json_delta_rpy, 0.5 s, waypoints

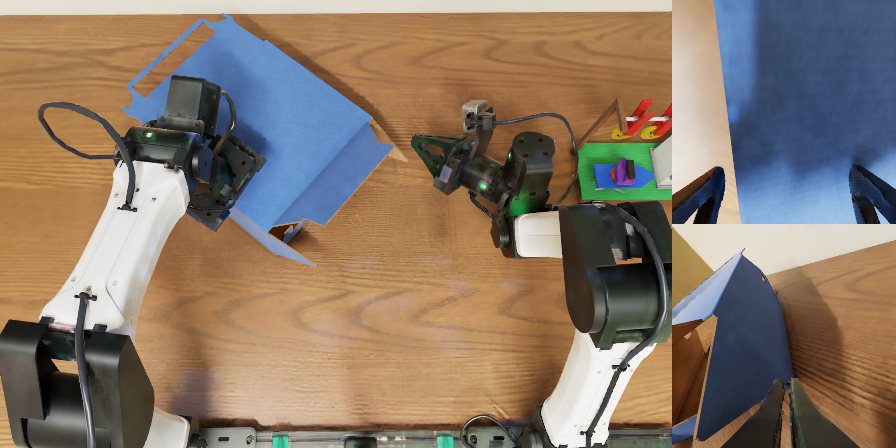R 460 -97 82, 60 77 -21, 57 -60 -56, 5. L 365 177 126, 25 -17 -95, 75 -58 31, 73. Camera 53 36 883, 32 0 -95, 0 -100 0

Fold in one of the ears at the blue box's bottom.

{"right": {"position": {"x": 9.0, "y": 16.5, "z": -3.0}, "rotation": {"roll": 0.2, "pitch": 0.7, "yaw": 1.0}}, "left": {"position": {"x": -11.3, "y": 4.5, "z": -13.8}, "rotation": {"roll": 0.8, "pitch": 2.9, "yaw": -0.5}, "grip": 0.77}}
